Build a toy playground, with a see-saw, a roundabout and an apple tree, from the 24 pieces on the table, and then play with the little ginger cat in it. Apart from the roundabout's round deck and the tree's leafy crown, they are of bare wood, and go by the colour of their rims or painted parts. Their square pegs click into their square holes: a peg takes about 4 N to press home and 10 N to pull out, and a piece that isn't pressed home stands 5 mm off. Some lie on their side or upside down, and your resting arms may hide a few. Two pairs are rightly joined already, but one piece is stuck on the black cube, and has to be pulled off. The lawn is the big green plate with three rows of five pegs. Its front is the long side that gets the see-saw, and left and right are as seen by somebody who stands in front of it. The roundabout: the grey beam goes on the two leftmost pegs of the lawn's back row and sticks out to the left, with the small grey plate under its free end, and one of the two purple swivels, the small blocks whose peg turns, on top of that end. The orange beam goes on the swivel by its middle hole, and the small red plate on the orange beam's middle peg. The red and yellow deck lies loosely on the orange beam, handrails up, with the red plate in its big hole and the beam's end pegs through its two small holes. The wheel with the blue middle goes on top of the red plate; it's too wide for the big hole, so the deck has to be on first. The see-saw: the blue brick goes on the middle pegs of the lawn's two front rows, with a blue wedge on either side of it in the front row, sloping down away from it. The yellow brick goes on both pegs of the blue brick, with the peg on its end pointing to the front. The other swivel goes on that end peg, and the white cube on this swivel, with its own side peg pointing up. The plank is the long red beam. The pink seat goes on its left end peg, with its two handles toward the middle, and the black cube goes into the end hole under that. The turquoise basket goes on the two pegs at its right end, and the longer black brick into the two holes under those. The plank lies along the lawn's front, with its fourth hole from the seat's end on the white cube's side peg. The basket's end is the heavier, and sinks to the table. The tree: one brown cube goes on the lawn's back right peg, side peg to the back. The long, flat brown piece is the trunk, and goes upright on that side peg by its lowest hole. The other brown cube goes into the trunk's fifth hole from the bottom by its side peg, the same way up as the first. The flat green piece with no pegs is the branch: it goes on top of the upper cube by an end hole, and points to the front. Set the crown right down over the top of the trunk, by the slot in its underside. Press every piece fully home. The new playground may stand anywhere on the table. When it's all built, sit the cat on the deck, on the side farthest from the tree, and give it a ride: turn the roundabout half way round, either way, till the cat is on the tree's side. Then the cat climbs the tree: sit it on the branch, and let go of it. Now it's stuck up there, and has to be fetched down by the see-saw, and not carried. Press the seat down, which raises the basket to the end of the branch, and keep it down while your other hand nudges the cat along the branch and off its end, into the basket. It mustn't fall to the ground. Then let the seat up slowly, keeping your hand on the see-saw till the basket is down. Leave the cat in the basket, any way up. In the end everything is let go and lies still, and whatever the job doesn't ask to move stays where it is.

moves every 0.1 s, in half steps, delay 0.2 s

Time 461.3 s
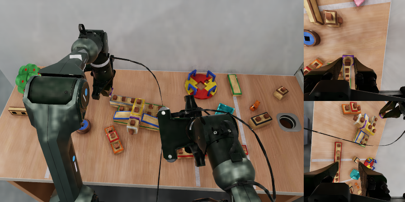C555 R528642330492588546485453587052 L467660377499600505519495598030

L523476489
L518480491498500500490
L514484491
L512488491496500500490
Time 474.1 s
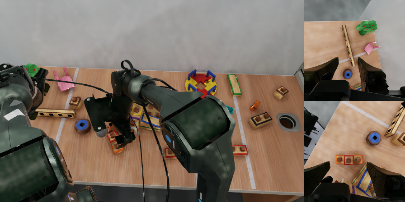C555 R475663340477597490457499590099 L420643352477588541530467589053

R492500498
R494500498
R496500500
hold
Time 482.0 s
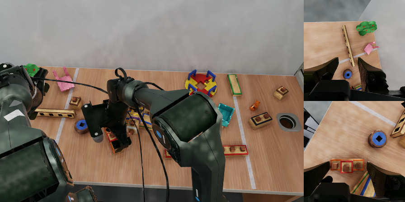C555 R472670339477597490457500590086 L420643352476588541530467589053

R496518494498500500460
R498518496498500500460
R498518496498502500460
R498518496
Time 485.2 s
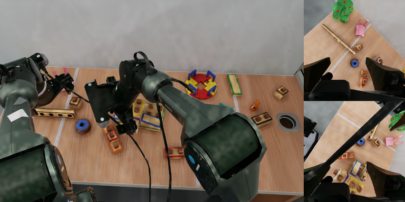C555 R477644344464593510462475589099 L433641352490592537582487556099

R563436513526506503500 L538514494492532500500
R571442508526508499500 L538514494492534500500
R576446504526510497500 L540514492492534500500
R572454502522510497500 L538514492492532500500
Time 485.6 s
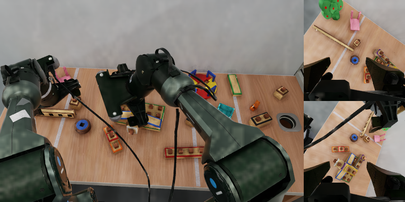C555 R486634346462589524466462586099 L436642351494593536591490541099

R578460494520512493500 L538514490492534500500
R583466486518514491500 L540514490492536500500
R577474482516512491500 L538514490494532498500
R581486474511514487500 L538514490494532498500
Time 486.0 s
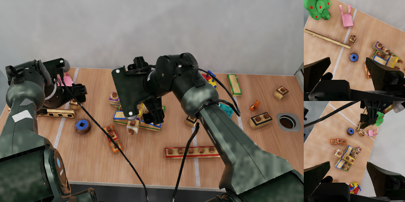C555 R497627346465586537470453583099 L440644350497594533597494524099

R582494466507516488500 L538516490494534498500
R576498464505516488500 L536514490494532498500
R576508460503518486500 L537516488494534500500
R576516454501520486500 L539516488494536500500
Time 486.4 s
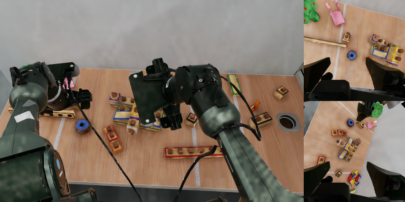C555 R510625342473585545474449582099 L444646349502595532600496506099

R566518456499520488500 L537516488494532498500
R564530455495520488500 L539516488494536498500
R562540453495522488500 L543518486494540498500
R554552459493520490500 L547522482494546500500
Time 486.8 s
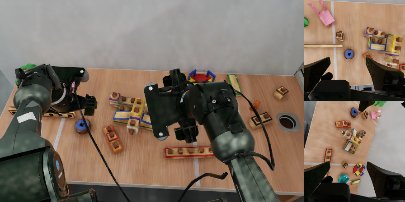C555 R519628336482586547479450584099 L448648348505595529599498488099

R544558466495516490500 L549524479494548500500
R529558480498510494500 L547524480494548500500
R517556489502506496500 L547522482496548500500
R510534497 L545522482496550498500
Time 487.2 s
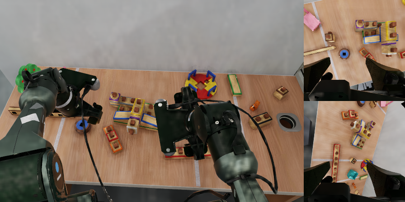C555 R526638330490589544483454587099 L454651346510596525593500463099

R508512502 L545524482496550498500
R506498504 L545526482498550498500
R506496502 L547528480496548498500
R506496500 L545530478496548498500
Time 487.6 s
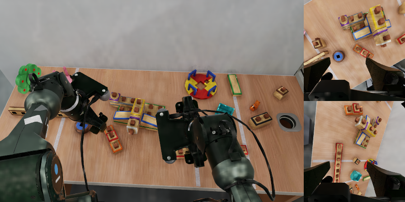C555 R526642329491589545483454587099 L459654343515597521579501439099

R506496500 L543532478496546498500
R506498500 L533524484498532496500
R504498500 L529524486498528496500
L527522487498524496500
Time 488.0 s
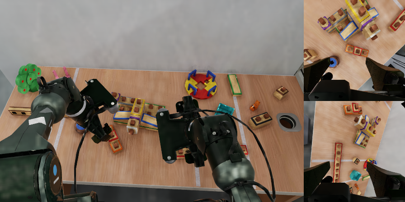C555 R527642329492588546484453587099 L464658340519597516561501421099

L527524487496524496500
L525520487496520496500
L521520489496516496500
L520520491496512496500
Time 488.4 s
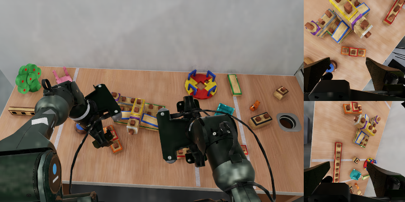C555 R527642329492588546484453587099 L467660339521597514551501414099

L520522491496512496500
L520522491496510496500
L520518491496508496500
L516514493496504496500
